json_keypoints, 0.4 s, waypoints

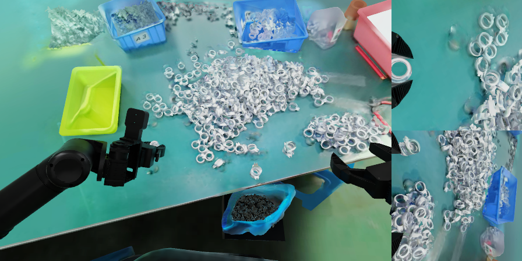R 373 -338 121, 80 21 -56, 27 -96 2, 94. L 413 193 17, 49 -12 -86, -24 -97 0, 29. Camera 150 0 698, 43 9 -90, 4 -100 -8
{"right": {"points": [276.9, -362.7, 188.9, 357.5, -282.7, 119.8, 388.1, -392.9, 122.6]}, "left": {"points": [354.1, 208.2, 120.7, 407.2, 169.5, 17.3, 419.1, 217.5, 17.3]}}

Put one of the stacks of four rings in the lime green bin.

{"left": {"points": [359.0, 215.1, 165.2, 415.2, 190.5, 61.6, 420.1, 209.9, 61.6]}}
